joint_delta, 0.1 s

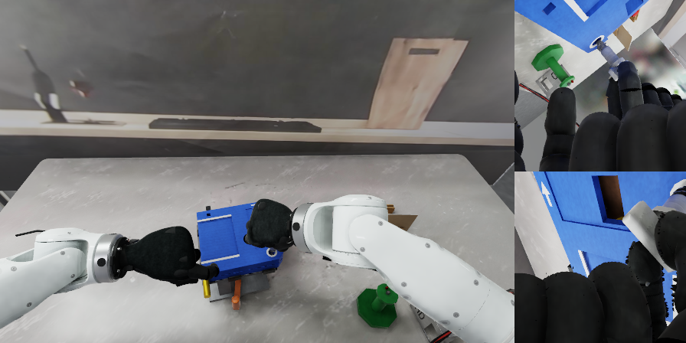R joints -60 -49 41 -115 -75 -32 28, 410 -37 181, 1 -1 -100, -59 -80 0, 7, tips 9 -139 179, 15 -148 178, 2 -129 114, 45 -151 89, 21 -128 75. L joints 64 -25 -35 -101 90 -22 50, 343 97 180, 4 -49 -87, 25 -84 49, 29, tips -25 141 205, -24 170 193, -16 130 115, -2 131 104, 11 127 98. Camera 86 -10 711, 72 0 -70, 1 -100 1

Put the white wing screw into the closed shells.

R496497494503489503494493t500500500i500500500m500500500 L500500500500500500500503t500500500i500500500l500500500
